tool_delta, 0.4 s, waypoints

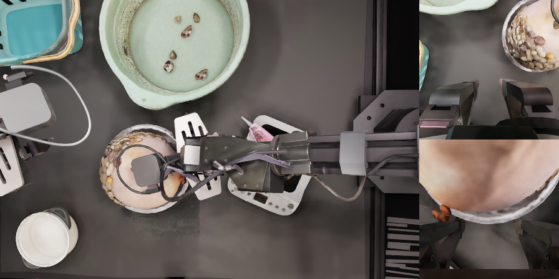R -89 645 -52, -34 94 -11, -30 0 95, 65. L -298 475 -2, 16 98 8, 43 1 -90, 27. Camera 689, -8 100 -3, 100 8 0

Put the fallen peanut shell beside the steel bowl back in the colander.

R507501496499502500501 L500500500500500500501
